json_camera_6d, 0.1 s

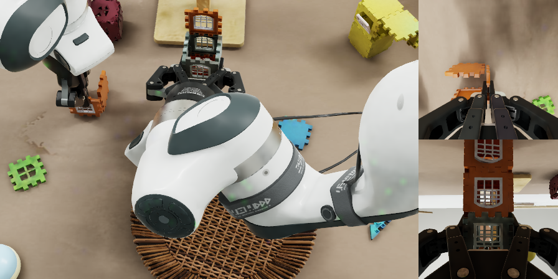R -11 -115 941, 10 -58 81, -99 -9 6, 54. L -202 -65 984, 0 50 86, -8 86 -50, 6. Camera 867, 0 -51 -86
{"right": {"position": [-0.011, -0.115, 0.941], "rotation": [-0.040, 0.810, 0.585, -0.994, -0.092, 0.060], "gripper": 0.054}, "left": {"position": [-0.202, -0.065, 0.984], "rotation": [0.997, 0.069, -0.040, -0.080, 0.862, -0.501], "gripper": 0.006}}

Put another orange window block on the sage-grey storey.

{"right": {"position": [-0.011, -0.115, 0.941], "rotation": [-0.040, 0.809, 0.586, -0.994, -0.092, 0.060], "gripper": 0.015}, "left": {"position": [-0.203, -0.071, 0.958], "rotation": [0.997, 0.069, -0.040, -0.079, 0.862, -0.501], "gripper": 0.000}}
